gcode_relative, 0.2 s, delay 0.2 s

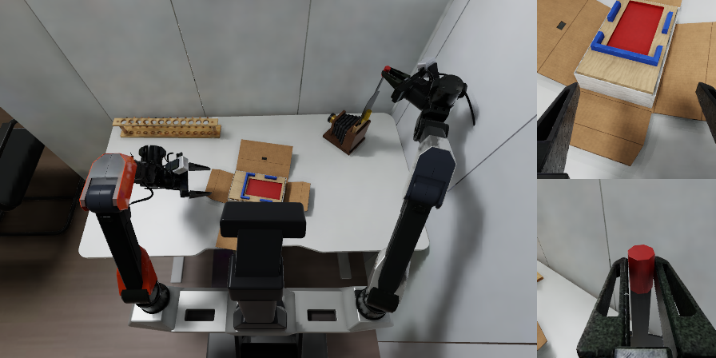R 576 -358 375, 76 64 2, 64 -76 0, 16. L 336 183 138, 16 -93 -35, -99 -17 0, 84. Camera -114 -35 986, 48 2 -88, 2 -100 -1

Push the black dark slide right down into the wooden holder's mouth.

T1 G91 G1 X0.4 Y0.3 Z-0.5 A0.0 B0.0 C0.0 S0.0
T2 G91 G1 X0.0 Y0.0 Z0.0 A0.0 B0.0 C0.0 S84.9
